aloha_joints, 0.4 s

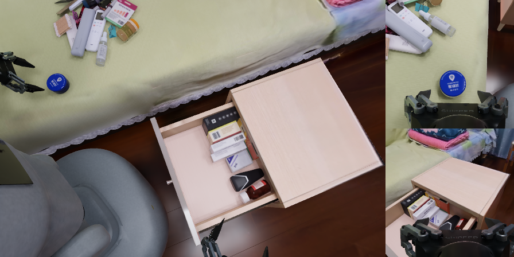R joints -112 77 71 137 19 -33 -38, 301 -318 493, 79 23 -57, 27 -96 -2, 103. L joints 133 -65 -73 -130 -23 40 30, 151 399 372, 42 -10 -90, -23 -97 0, 89. Camera 254 -193 1067, 20 21 -96, 74 -67 1
[2.314, -1.131, -1.266, -2.273, -0.400, 0.694, 0.521, 0.86, -1.960, 1.350, 1.235, 2.386, 0.328, -0.572, -0.662, 1.00]

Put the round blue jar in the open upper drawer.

[2.237, -1.100, -1.161, -2.198, -0.368, 0.679, 0.474, 0.86, -1.960, 1.350, 1.235, 2.386, 0.328, -0.572, -0.662, 1.00]
